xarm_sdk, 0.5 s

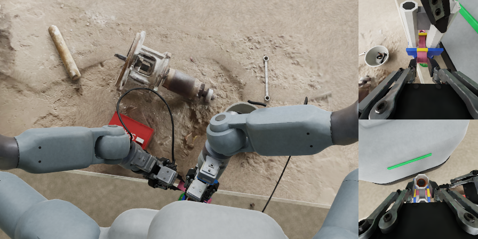R 124 10 337, -55 19 -81, 33 94 0, 34. L 167 49 279, -23 -65 -73, -95 32 1, 24. Camera 100 44 1551, 21 3 -98, 14 -99 0
right.set_servo_cartesian([123.7, 9.8, 337.2, -179.8, -35.5, 160.6])
right.set_gripper_position(285)
left.set_servo_cartesian([166.7, 48.6, 278.7, 179.1, -43.4, -108.0])
left.set_gripper_position(199)

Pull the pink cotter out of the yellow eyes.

right.set_servo_cartesian([123.5, 9.8, 337.3, -179.7, -35.5, 160.5])
right.set_gripper_position(0)
left.set_servo_cartesian([172.5, 67.4, 277.8, 179.1, -43.3, -108.0])
left.set_gripper_position(0)
